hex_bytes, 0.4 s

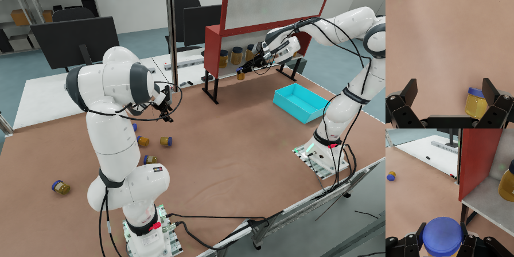R 305 618 1198, -75 60 28, 37 3 93, 56. L -119 763 911, 48 86 17, 11 14 -98, 88. Camera 950, 0 69 73, 100 -1 0

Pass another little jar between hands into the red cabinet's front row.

645D4C5DC5668289C2D275669AE8F26373FA9FB013
